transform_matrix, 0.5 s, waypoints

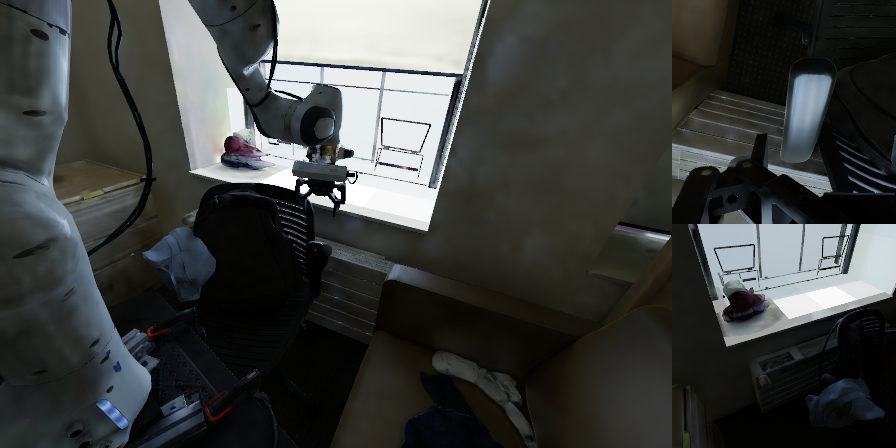R 587 64 121, 0 2 -100, -51 86 1, 88. Camera 26 -420 498, 70 52 -48, 63 -78 7
matrix: -0.861 -0.508 0.004 0.587 -0.508 0.861 0.019 0.064 -0.013 0.014 -1.000 0.121; gripper: 0.088

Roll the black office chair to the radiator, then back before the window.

matrix: -0.858 -0.513 0.016 0.588 -0.513 0.858 0.019 0.064 -0.024 0.008 -1.000 0.123
